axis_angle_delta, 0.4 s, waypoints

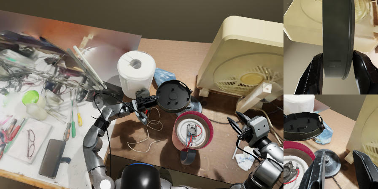R 264 -304 323, 83 45 -32, 51 -85 14, 30. L 377 -47 186, 30 -94 14, -4 -16 -99, 30. Camera 41 2 937, 43 3 -90, 5 -100 0

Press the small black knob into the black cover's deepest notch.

right position: 0.2 -0.2 -0.3; rotation: -0.83 0.28 -0.49 2.0; gripper: 3.0
left position: 0.8 -7.7 -5.6; rotation: 0.77 0.06 0.64 17.0; gripper: 0.0
